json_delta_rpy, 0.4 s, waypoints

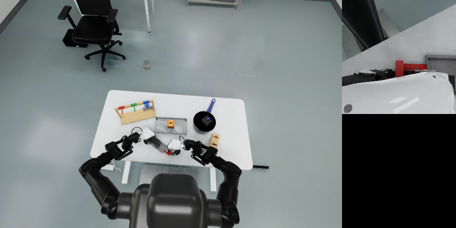R 318 14 -36, -57 35 -74, 52 86 1, 12, tips -54 121 196, -56 171 188, -63 128 153, -84 130 144, -104 131 134. L 401 153 -12, -25 -44 -86, 86 -51 1, 49, tips 39 118 193, 42 189 192, 56 130 159, 76 134 150, 96 137 141. Camera 67 10 1147, 43 2 -90, 7 -100 2

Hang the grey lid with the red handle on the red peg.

{"right": {"position": {"x": -27.2, "y": -48.8, "z": -0.7}, "rotation": {"roll": -0.3, "pitch": 0.3, "yaw": -0.2}, "grip": 0.00, "thumb": {"thumb_x": 0.0, "thumb_y": -0.1, "thumb_z": 0.0}}, "left": {"position": {"x": 0.8, "y": 5.1, "z": -1.6}, "rotation": {"roll": 0.7, "pitch": 0.1, "yaw": 0.5}, "grip": 0.00, "thumb": {"thumb_x": 0.0, "thumb_y": -0.3, "thumb_z": 0.0}, "index": {"index_x": 0.1, "index_y": -0.2, "index_z": 0.1}}}
